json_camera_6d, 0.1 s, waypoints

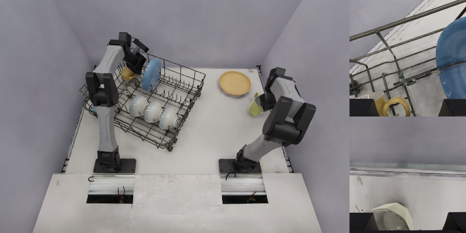R 468 -44 891, 47 36 80, 5 90 -43, 29. L -216 -259 994, 36 9 93, 69 64 -33, 25. Camera 855, 0 -49 -87
{"right": {"position": [0.468, -0.044, 0.891], "rotation": [0.879, -0.248, -0.407, 0.053, 0.900, -0.433], "gripper": 0.029}, "left": {"position": [-0.216, -0.259, 0.994], "rotation": [0.623, -0.764, -0.168, 0.693, 0.639, -0.334], "gripper": 0.025}}

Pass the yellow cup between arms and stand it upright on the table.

{"right": {"position": [0.453, -0.047, 0.868], "rotation": [0.881, -0.254, -0.398, 0.055, 0.892, -0.448], "gripper": 0.028}, "left": {"position": [-0.213, -0.253, 1.012], "rotation": [0.616, -0.774, -0.150, 0.711, 0.627, -0.318], "gripper": 0.025}}
